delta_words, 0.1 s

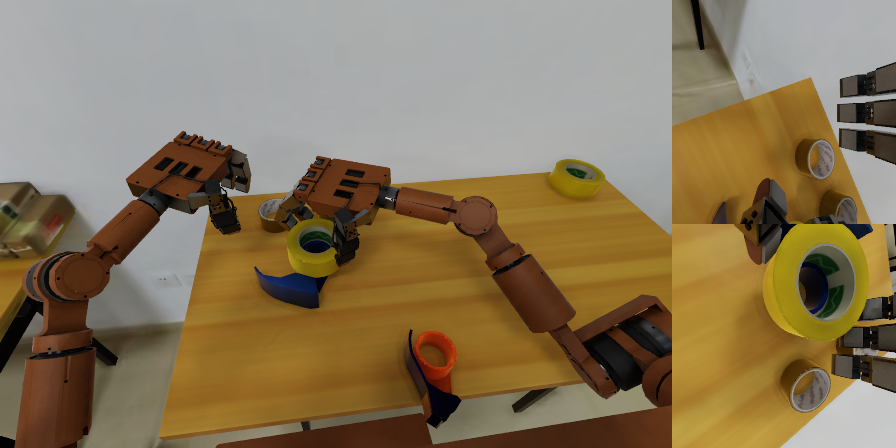R -12 524 463, 17 98 -9, 22 -12 -97, 81, tips -124 -28 149, -205 -147 112, -166 -167 122, -129 -184 116. L -237 478 501, -3 100 -7, -51 5 86, 97, tips -133 46 138, -189 156 122, -164 185 120, -136 209 108. Base. Head -8 45. Camera 616, 0 71 70, 100 0 0

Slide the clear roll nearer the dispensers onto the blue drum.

R right 1 down 18 tipaway 0 close 2t500500500i500500500m500500500r500500500 L right 0 close 1t501500500i500500500m501499500r501499500
